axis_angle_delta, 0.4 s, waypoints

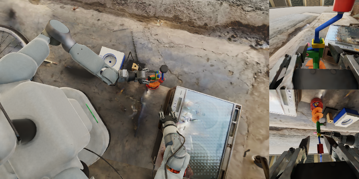R 456 -225 417, 40 58 -71, -83 56 0, 39. L 533 -52 329, 82 -51 -26, -53 -85 0, 56. Camera 319 -126 1253, 6 9 -99, 83 -56 0

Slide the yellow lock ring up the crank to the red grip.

right position: 0.0 0.0 0.0; rotation: -0.34 0.91 0.22 0.4; gripper: 4.0
left position: 0.5 -0.3 -0.1; rotation: 0.02 0.57 0.82 0.7; gripper: 5.5
